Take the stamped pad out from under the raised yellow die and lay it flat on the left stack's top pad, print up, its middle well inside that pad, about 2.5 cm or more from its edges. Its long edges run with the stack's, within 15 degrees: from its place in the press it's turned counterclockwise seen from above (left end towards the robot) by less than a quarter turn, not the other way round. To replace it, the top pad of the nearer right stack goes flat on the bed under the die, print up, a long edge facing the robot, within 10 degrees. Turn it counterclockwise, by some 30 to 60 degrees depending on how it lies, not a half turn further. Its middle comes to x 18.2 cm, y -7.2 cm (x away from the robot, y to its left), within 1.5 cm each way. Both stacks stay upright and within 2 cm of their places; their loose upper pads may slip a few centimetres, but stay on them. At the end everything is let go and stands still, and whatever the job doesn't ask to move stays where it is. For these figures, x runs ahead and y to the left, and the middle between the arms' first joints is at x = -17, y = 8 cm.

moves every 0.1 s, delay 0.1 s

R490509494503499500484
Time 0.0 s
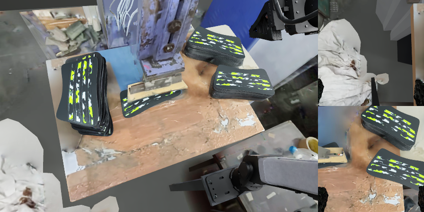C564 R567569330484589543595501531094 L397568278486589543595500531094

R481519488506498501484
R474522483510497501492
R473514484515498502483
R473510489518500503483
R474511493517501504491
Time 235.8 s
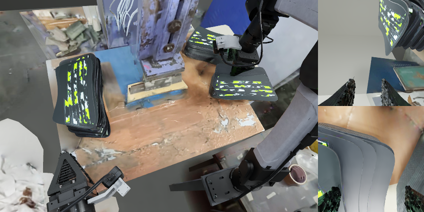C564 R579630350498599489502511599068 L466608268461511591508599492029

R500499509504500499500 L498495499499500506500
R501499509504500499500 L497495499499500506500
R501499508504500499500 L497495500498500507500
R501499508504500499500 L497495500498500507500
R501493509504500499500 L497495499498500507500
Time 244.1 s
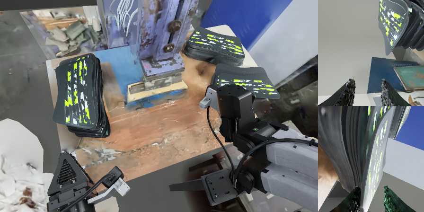C564 R581625324546542578496413549027 L466608268461511592507599492029

R502501496 L497496500499500505500
R501501497 L498495499499500505500
L498495499499500505500
L498495499499500505500
L497495500499500505500
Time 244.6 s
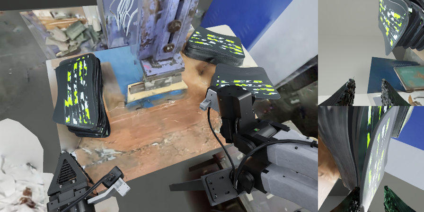C564 R581625323547543577495414551027 L466608268461511592507599492029

L497495500499500505500
L497496500499500505500
L498496499499500505500
R500496501501501500492 L498496499499500505500
R500493501501501500492 L498495499499500505500
R500489502501501500488 L497495500499500505500
R501487502501501500491 L497495500499500505500
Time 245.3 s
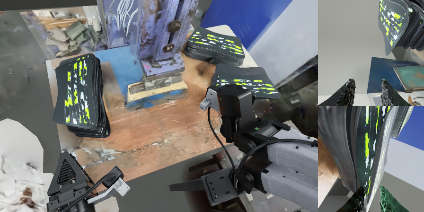C564 R581624324547543577496414551015 L466608268461511592507599492029

R502488501500501500484 L497495500499500505500
R502490501499501499488 L498496499499500505500
R502493499 L498495499499500505500
R503500497496500498500 L498495499499500505500
R503497498497500498500 L497495500499500506500
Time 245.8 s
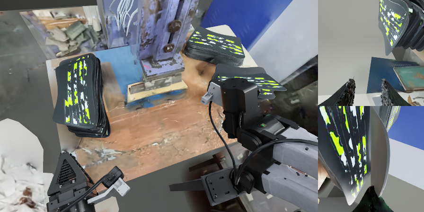C564 R580618325547542578497413549001 L466608268461511591508599492029

R503494498 L497495500499500506500
R502487499 L497495500499500506500
R502482499 L498495499499500506500
R502475499 L498495499498500506500
R502471498 L497495499498500507500
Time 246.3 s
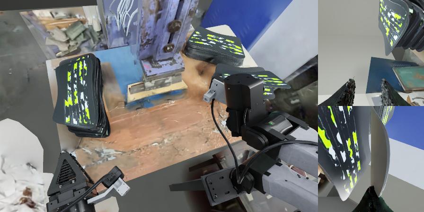C564 R580612325547541578497412548001 L466608268461511591509599492029

R503481497497500498499 L497495500498500507500
R504494496496500497499 L497495500498500507500
R504505495495500497499 L497495499498500507500
R504506496496500497499 L498495499498501507500
R503504498498500498499 L498495499499500506500
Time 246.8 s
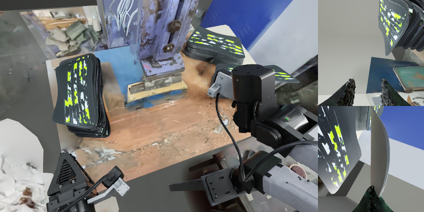C564 R580606324547542578497413549001 L466608268461511591508599492029

R502503499 L497496500499500506500
R502502499 L497495500499500505500
R501502499 L497495500499500505500
R501502499 L498495499499500505500
R501503499 L498495499499500505500
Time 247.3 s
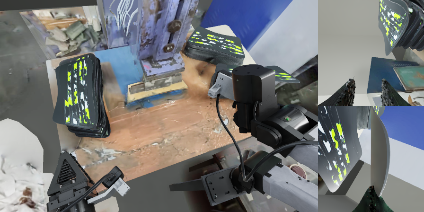C564 R581606324547542577496413550001 L466608268461511591507599492029

R500503499 L497495499499500505500
R500503499 L497495500499500505500
R500503499 L497495500499500505500
R500503500 L497495499499500505500
R500502500 L498496499499500505500
L497495500499500505500
L497495500499500505500
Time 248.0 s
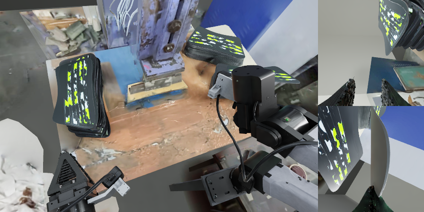C564 R581607324547542577496413550001 L466608268461511592507599492029

L497496499499500505500
R487502492499496500499 L498496499499500505500
R475502484498493500499 L497495499499500505500
R473502481498492500499 L497495500499500505500
R475499478499494500499 L497496500499500506500
R475494477501496501499 L497496500499500506500
R477491480502497501499 L498495499499500506500
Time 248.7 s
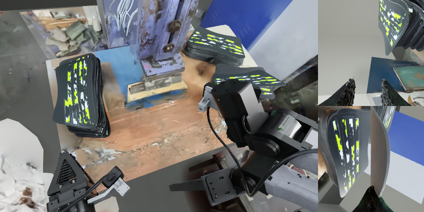C564 R568610317534545582488415552001 L466608268461511591508599492029

R478493480501498500499 L498495499499500506500
R477494479502498500499 L497495500499500506500
R476493481502497500499 L497495500498500507500
R474493482503498501499 L497495499498500507500
R474492483503498501499 L498495499498501507500
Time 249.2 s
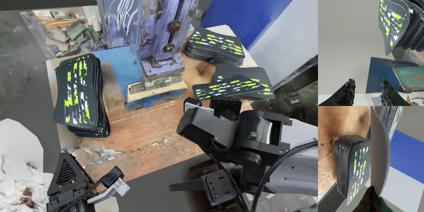C564 R555612309526548584481417553001 L466608268461511591509599492029

R471491484504497501499 L498495499498501507500
R469493485504496501499 L497495500498500507500
R468496485503495500499 L497495500498500506500
R468497486502494499499 L497495499499500506500
R472506488503496500499 L498495499499500505500
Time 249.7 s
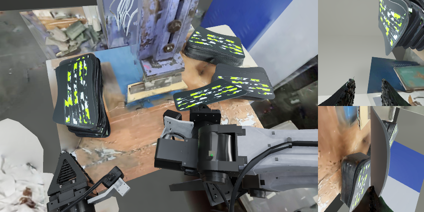C564 R540613303518547587477416550001 L466608268461511592507599491029

R477515491503497500499 L497495500499500504500
R486512494503499500499 L497495500499500504500
R488514497503499502499 L497496500499500504500
R491515499504499502499 L498496499499500504500
R492518499504499501499 L498496499499500504500
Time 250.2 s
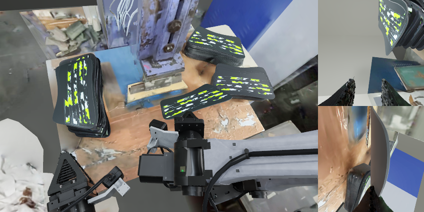C564 R534619300515546588477415548001 L466608268461511592506599491029

R496513499504499500499 L498496499499500504500
R496510499504499500499 L497496500499500504500
R497508500504499500499 L497496500499500504500
R498508500504499499499 L497496499499500504500
R499507500504499498499 L498496499500500504500
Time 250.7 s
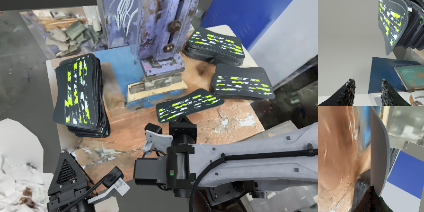C564 R533626300515546588479415548001 L466608268461511592506599491029

R498506500504498498499 L498496499500500503500
R498506500504498498499 L497496500500500504500
R499506500504498498499 L497496500499500504500
R499504500504498498499 L497496500499500505500
R500501500504498497499 L498496499499500505500
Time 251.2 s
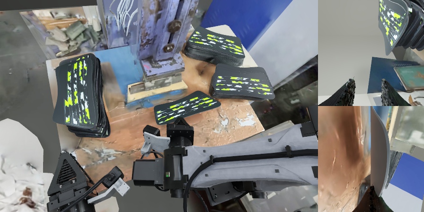C564 R532629300514545588480414547001 L466608268461511592507599491029

R501498500504499497499 L498496499499500505500
R502497501504499497499 L497496500499500505500
R502497501504499497499 L497496500499500505500
R502496501504498496499 L497496500499500505500
R502497500503499496499 L498496499499500505500
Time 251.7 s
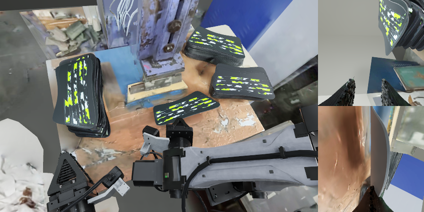C564 R531629300513544589480414546001 L466608268461511592507599492029

R502497500502499497499 L498496499499500505500
R503498500501500497499 L498496499499500505500
R503498500 L497495500499500505500
R502499500 L497496500499500505500
L498496499499500505500
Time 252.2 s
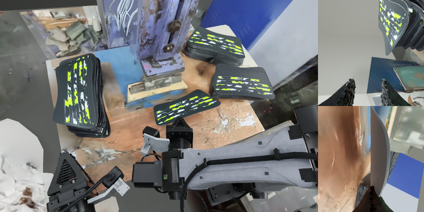C564 R532629300514542590478413544001 L466608268461511592507599492029

L498496499499500506500
L497496499499500506500
L497495500499500506500
L497495500498500507500
R495506506503499503499 L497495500498500507500
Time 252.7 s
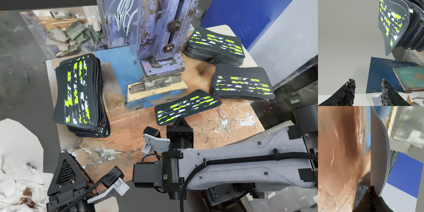C564 R532629300514542590477413544001 L466608268461511591509599492029

R492513512505497505499 L498496499498500507500
R487515516506499506499 L498495499498501507500
R483513519506501506499 L498495500498500507500
R476509520506503507499 L497495500498500506500
R471505519506504508499 L497495500499500506500
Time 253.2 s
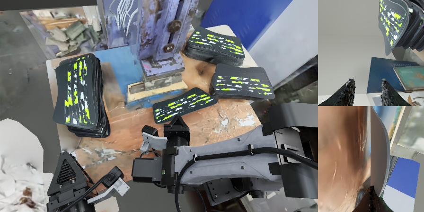C564 R530634304514537592476411539001 L466608268461511592507599492029

R468502517506504508499 L498496499499500505500
R470501515505503508499 L498495499499500504500
R475501513505503506499 L498495499499500504500
R478501512504504505499 L497496500499500504500
R483501510503503505499 L497496500499500504500
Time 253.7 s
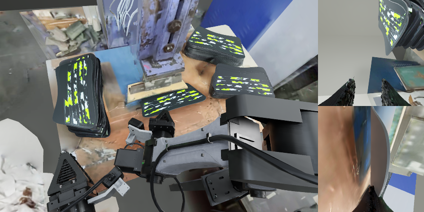C564 R520636308516533593481408535001 L466608268461511592507599491029

R488501509502504504499 L497496500499500504500
R493501508502504503499 L498496499499500504500
R491501508502504503499 L498496499499500504500
R492501508502504503499 L498496499499500504500
R493501508502504502499 L497496500499500504500
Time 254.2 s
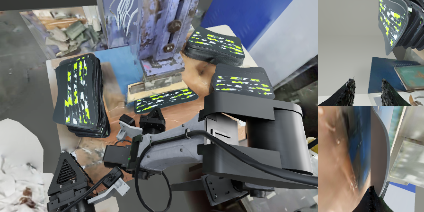C564 R515636310518531593485407534001 L466608268461511592506599491029

R494501508502504502499 L497496500499500504500
R495501507501504502499 L498496499500500504500
R498501506501503502499 L498496499500500503500
R500500505501503501499 L498496499500500503500
R500500504 L498495500500501504500
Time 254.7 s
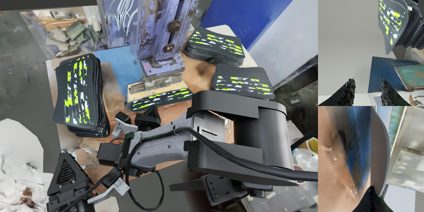C564 R513637311520530593486407533001 L466608268461511591506599491029

R500500504 L498495500500501504500
R499500504 L499495500500501504500
R499500504 L500495500500501503500
R499500504 L500495500500501504500
R499500502 L500495501500501504500
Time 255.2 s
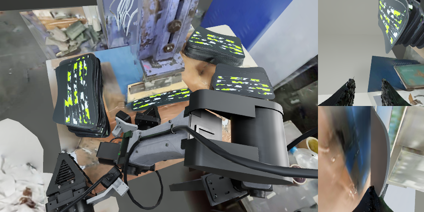C564 R514637312521530593487406533001 L466608267460511591507599491029

L500495500499501505500
L499496500499501505500
L499496500499501505500
L499496500499501505500
L499496500499501505500
R499500500500500501514 L499496500499501505500
R499500500500500501509 L499496500499500505500
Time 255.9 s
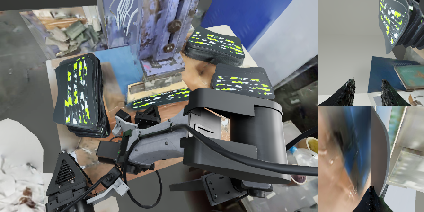C564 R514637312522529593487406533004 L466608268461510591506599491029

R499500500500500501506 L499496500499500504500
L499496500499500504500
L499496500499500504500
L499496500499500504500
L499496500499500504500
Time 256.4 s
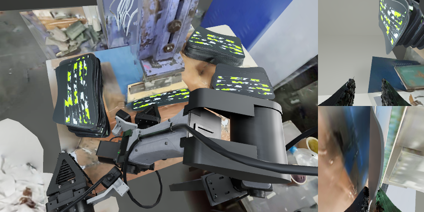C564 R514637312522529593487406533010 L466608268461510591506599491029

R499500500500500501509 L499496500499500503500
R499500500500500501509 L499497500499500503500
R499500500500500501515 L499497500499500503500
R499501500500500501511 L498497500
R500501500500500501512 L498498500
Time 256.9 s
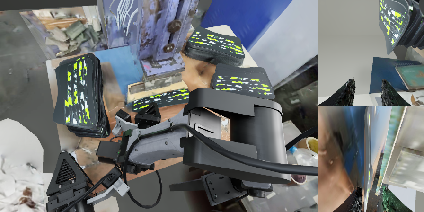C564 R514637312522529593487406533028 L466608268461510592504599491029

R499501500500500501507 L498498500
R503500493498493499500 L498498499
R507500486496486498500 L498499499
R514497482493481496493 L498499499
R511493481490477495493 L498499499
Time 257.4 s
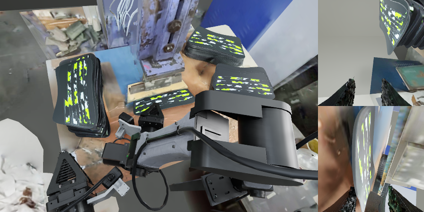C564 R518637310514530594483407533032 L466608268462510592504599491029

R506495486487477497485 L498499499
R505498489484477498489 L498499499
R503504494482480503486 L498499499
R501509497482484507491 L498499499
R499511500484487509495 L498499499
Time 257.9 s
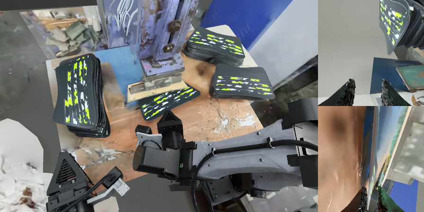C564 R525636307495545589474413542010 L466608268462510592504599491029

R495510498488490507500 L498499499
R494508497489490507490 L498499500
R494506498490491509490 L498499500
R499506499489492509500 L498498499
R499506498489492510500 L498498499
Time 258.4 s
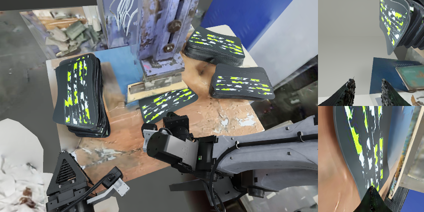C564 R527639308488555583477417551000 L466608268462510592504599491029

R498506497489491510500 L498498500
R496505496492491508500 L498498500
R493503495494492507500 L498498500
R490501495496493506500 L498498500
R491500495497494505500 L498498500
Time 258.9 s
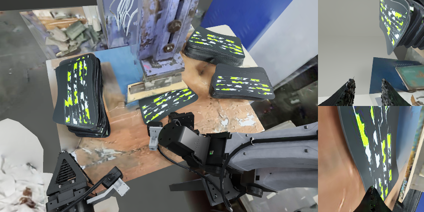C564 R528640308483560578479421557000 L466608268461510592505599491029

R493500496498495505500 L499498500
R494499497498495505500 L499498500
R495499497499496504500 L499498499
R496498499499497503500 L499498500
R497499499 L499498500
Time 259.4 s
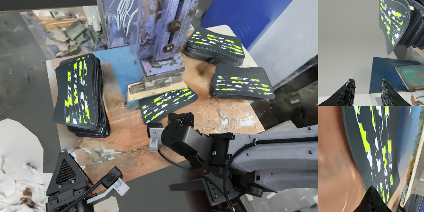C564 R527640307477561576480421557000 L466608268461510592505599491029

L499498500
L499498500
L499498500
L499498500
L499498499
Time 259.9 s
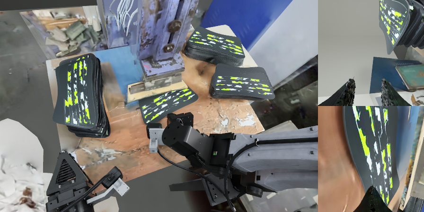C564 R526640307476561575480421558000 L466608268461510592504599491029

R507501501 L499498499
R513502503 L499498500
R518502503 L499498500
R515501503 L499498500
R508500502 L499498500
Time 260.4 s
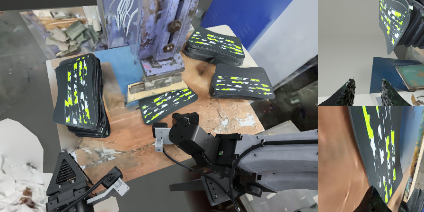C564 R532641308478561576480421558000 L466608268461510592504599491029

R504503501 L499498500
R502506501 L499498500
R501505501 L499498500
R499507501 L499498500
R498509500 L499498500
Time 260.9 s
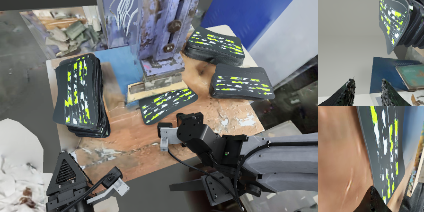C564 R534642309476561576481421557000 L466608268461510592504599491029

R499509499 L499498500
R499508500 L499498500
R498506500 L499498500
R498506500
R499505500
